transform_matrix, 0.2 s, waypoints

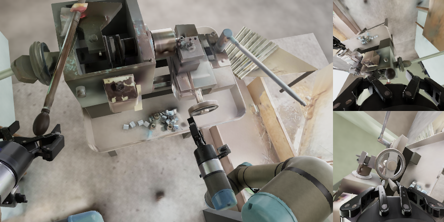R 494 -81 937, 96 -1 -29, -27 -40 -87, 38. L 511 373 1227, 66 -24 -71, 34 94 0, 88. Camera 315 190 1795, 27 -20 -94, -26 -96 13
right matrix: 0.106 -0.267 0.958 0.494 -0.914 -0.405 -0.012 -0.081 0.391 -0.875 -0.287 0.937; gripper: 0.038
left matrix: -0.670 0.336 0.662 0.511 0.239 0.942 -0.236 0.373 -0.703 0.000 -0.711 1.227; gripper: 0.088

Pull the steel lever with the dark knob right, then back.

right matrix: 0.055 -0.271 0.961 0.494 -0.978 -0.210 -0.003 -0.080 0.203 -0.939 -0.277 0.953; gripper: 0.037
left matrix: -0.671 0.336 0.661 0.511 0.239 0.942 -0.236 0.373 -0.702 0.000 -0.712 1.227
